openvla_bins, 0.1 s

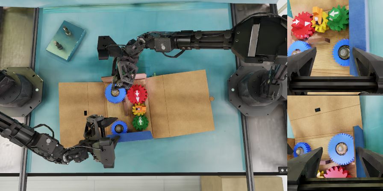R -105 -55 735, -54 50 68, -6 -82 56, 62. L -101 119 724, 59 -24 77, 9 97 23, 64. Camera 823, 0 -18 -98

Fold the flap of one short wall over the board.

128 128 128 128 128 128 242 129 136 126 128 129 128 255
